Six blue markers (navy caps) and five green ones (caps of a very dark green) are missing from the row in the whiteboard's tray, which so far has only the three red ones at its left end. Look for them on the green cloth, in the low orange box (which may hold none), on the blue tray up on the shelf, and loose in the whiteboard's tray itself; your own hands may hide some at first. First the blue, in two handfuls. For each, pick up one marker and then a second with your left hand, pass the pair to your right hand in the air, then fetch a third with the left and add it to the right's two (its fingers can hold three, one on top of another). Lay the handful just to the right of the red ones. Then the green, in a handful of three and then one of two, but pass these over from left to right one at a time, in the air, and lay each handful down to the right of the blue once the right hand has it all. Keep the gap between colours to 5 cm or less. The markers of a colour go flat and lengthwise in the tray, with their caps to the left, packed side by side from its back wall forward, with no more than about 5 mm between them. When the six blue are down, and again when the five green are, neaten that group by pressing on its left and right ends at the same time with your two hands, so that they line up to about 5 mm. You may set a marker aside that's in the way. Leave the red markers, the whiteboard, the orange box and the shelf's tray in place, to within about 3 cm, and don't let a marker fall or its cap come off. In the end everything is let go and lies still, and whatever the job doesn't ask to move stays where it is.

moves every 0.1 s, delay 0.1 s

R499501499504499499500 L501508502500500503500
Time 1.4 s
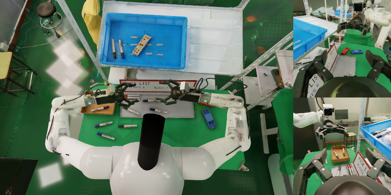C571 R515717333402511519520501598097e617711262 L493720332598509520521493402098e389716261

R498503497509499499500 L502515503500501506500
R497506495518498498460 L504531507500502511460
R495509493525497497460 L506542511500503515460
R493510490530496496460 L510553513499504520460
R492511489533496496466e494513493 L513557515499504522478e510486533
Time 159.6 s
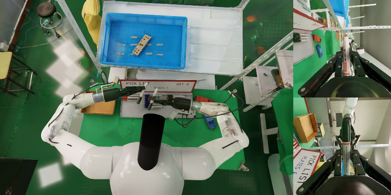C571 R506731325401500517499400500016e616712262 L501730342597505526505400499017e388707269

L505501493499500496490
L501502498e502506498
L499500502
hold
hold
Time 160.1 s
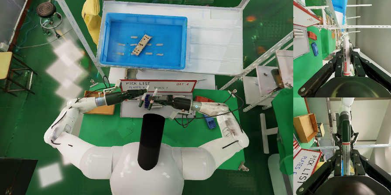C571 R506731325401500517499400500016e616712262 L503730339597500526500400500017e389712266

hold
R500500500500500500514 L504501498
R500500500500500500514 L507501496
R500500500500500500512 L512501493
L516501493
L515501494
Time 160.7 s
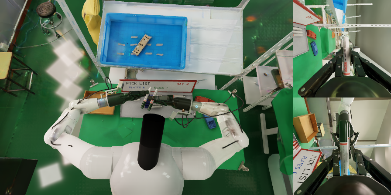C571 R506731325401500517499400500029e616712262 L507730336597500525500400501017e389712265

L512501496
L507501498
L504501498
R500500500500500500493 L502501500
R500500500500500500493
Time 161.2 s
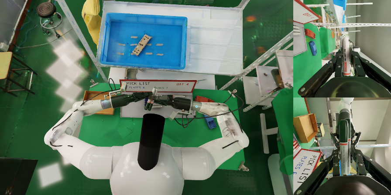C571 R506731325401500517499400500028e616712262 L511730335597500525499400501017e389713264

R500500500500500500495
hold
hold
hold
L498501501
L496501501
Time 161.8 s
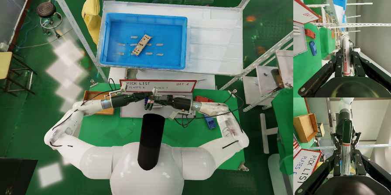C571 R506731325401500517499400500023e616712262 L511730335597500525500400501017e389713264

R500500500500500500478 L497500501
R500500500500500500478
R500500500500500500485
R500500500500500500485
R500500500500500500485
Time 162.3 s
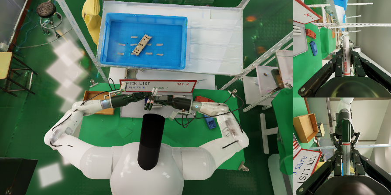C571 R506731325401500517500400500017e616712262 L511731335597500525500400501017e389713264

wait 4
L500500500500500500531
L500500500500500500531
L500500500500500500526
L500500500500500500509
hold
hold
